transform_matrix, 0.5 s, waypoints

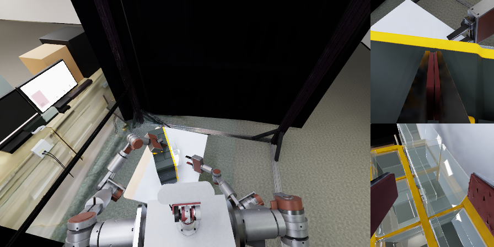R 614 -31 102, 61 73 -32, -36 -10 -93, 60. L 622 144 331, 26 -63 -73, -92 -39 0, 0. Camera -121 0 1387, 67 -2 -74, -6 -100 -3
right matrix: 0.705 -0.361 0.611 0.614 -0.680 -0.100 0.726 -0.031 -0.201 -0.927 -0.316 0.102; gripper: 0.060
left matrix: 0.284 -0.923 0.261 0.622 -0.672 -0.386 -0.632 0.144 0.684 0.004 -0.729 0.331; gripper: 0.000

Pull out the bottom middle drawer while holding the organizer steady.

right matrix: 0.726 -0.107 0.680 0.523 -0.685 -0.028 0.728 0.010 -0.059 -0.994 -0.094 0.094
left matrix: 0.287 -0.923 0.258 0.622 -0.678 -0.386 -0.626 0.144 0.677 0.004 -0.736 0.329
